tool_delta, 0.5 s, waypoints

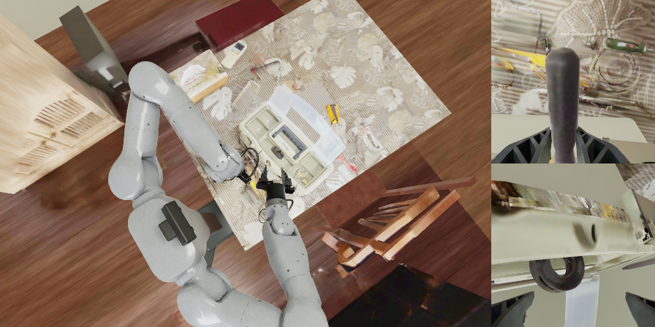R 108 995 169, -1 45 89, -96 -25 12, 60. L -16 1000 173, 20 98 9, -67 7 74, 15. Camera 1213, 0 98 19, 100 0 0

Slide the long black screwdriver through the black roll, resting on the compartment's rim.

R481459431462507450517 L485452517498498500485
